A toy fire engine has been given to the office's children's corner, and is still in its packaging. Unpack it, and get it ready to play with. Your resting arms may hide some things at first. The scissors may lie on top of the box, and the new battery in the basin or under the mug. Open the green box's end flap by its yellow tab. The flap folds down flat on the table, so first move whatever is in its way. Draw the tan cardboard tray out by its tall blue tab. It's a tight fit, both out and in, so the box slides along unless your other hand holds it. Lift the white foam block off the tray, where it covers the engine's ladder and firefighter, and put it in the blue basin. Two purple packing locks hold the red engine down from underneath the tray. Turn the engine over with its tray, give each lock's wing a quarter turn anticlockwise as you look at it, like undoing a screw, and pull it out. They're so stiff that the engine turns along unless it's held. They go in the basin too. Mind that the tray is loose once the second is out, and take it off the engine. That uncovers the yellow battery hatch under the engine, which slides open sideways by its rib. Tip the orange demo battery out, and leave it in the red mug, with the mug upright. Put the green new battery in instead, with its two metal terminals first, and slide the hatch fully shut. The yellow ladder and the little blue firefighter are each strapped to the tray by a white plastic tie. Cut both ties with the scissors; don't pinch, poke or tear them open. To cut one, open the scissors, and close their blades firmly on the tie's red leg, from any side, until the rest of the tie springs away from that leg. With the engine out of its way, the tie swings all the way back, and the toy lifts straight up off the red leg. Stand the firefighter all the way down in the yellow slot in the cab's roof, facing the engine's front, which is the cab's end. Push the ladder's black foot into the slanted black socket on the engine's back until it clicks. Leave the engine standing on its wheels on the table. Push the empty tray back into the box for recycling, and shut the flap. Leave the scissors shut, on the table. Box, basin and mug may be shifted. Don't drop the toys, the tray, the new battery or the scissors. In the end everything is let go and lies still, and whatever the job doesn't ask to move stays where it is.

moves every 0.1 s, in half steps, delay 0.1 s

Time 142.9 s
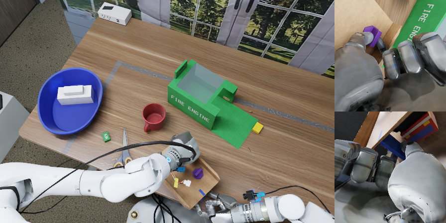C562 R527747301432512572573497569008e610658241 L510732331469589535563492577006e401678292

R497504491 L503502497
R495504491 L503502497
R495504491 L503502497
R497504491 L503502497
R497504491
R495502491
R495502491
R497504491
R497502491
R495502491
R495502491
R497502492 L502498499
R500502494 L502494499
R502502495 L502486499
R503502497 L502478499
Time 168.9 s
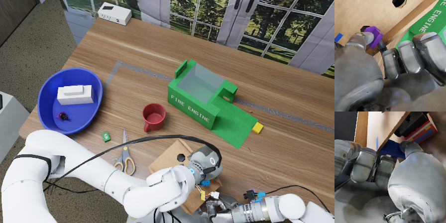C562 R527747301432512572572497569006e610658241 L526724312472594518559502581006e423670311

R499502496 L506512498
R499502496 L504510499e508494506
R498500494 L501508497e506492506
R498500494 L497508499
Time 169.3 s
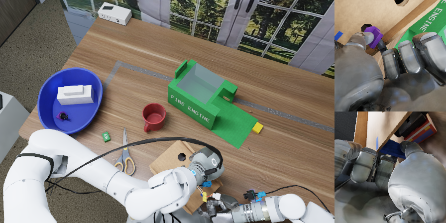C562 R528747301432512572572497569006e610658241 L527724312473594519559501581006e424670312

R496502495 L497508499
R498502494 L497508499
R498500494 L497508499
R496500495 L497508499
R496502495 L497506499
R498502494 L497506499
R498500494 L497506499
R496500495 L497506499
R496502495 L497506497
R498502494 L497506497
R498500494 L495502498
R496500495 L492500496
R496502495 L494494496
R498502494 L498488494e507478514
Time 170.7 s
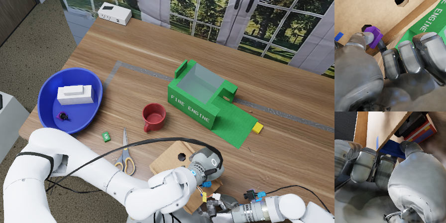C562 R528747302432512572573497569006e610658241 L526725312472594518559502581006e425669313

R498500494 L502478495e514472521
R498500494 L506468494
R498502494 L507458491
R498502494 L509452490
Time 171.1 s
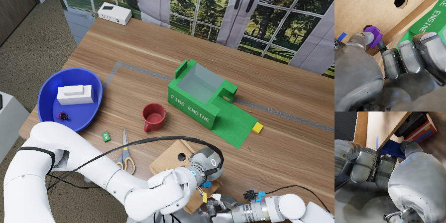C562 R528747301432512572572497569006e610658241 L525721310470594517559504581006e427665316

R496500495 L511462496e520464520
R498500494 L508480499
R498502494 L504494499
R499502496 L504494499
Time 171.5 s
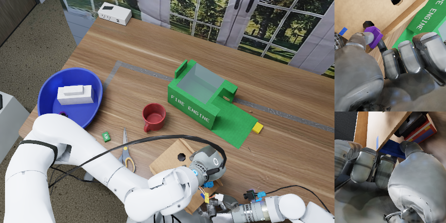C562 R528747301432512572572497569006e610658241 L526717310471594518559503581005e427660318

R498500494 L504492499
R498500494 L504492499
R498502494 L504494499
R499502496 L504494501
R498500494 L504494501
R498500494 L504494501
R498500494 L504494501
R499502496 L504494501
R499502496 L504494501
R499500496 L488472513497500497498
R499500496 L471452525492498494498
R497500497 L463436539492496494498
R497500497 L478454527496498495498e456444503
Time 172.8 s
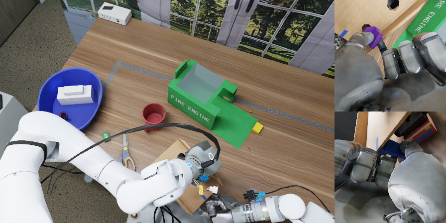C562 R528747301432512572572497569006e610658241 L521711313472595511558507581005e420655317

R499502496 L476460534499496496498e457442498
R499502496 L459466540494494500498
R499500496 L452460551492492501498
R499500496 L473466537
